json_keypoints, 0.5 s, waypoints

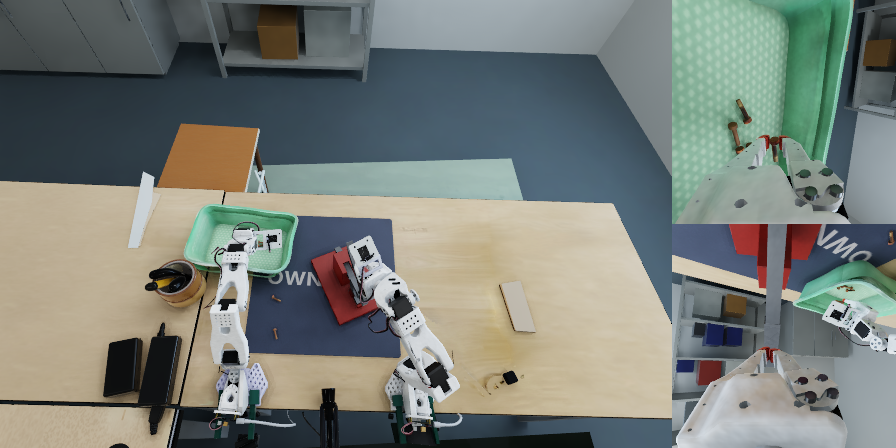R 203 -52 200, 73 43 -53, -52 85 -2, 0. L 357 219 59, 68 6 -73, 73 2 68, 9. Camera -103 -3 871, 52 -1 -85, 2 -100 2
{"right": {"points": [115.0, -103.9, 263.2, 208.2, -60.7, 200.2, 197.8, -43.6, 199.7]}, "left": {"points": [275.6, 212.0, 147.3, 367.5, 219.3, 69.1, 346.5, 218.6, 49.6]}}

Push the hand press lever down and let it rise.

{"left": {"points": [285.3, 215.6, 130.7, 378.5, 222.5, 52.6, 347.0, 222.7, 26.0]}}
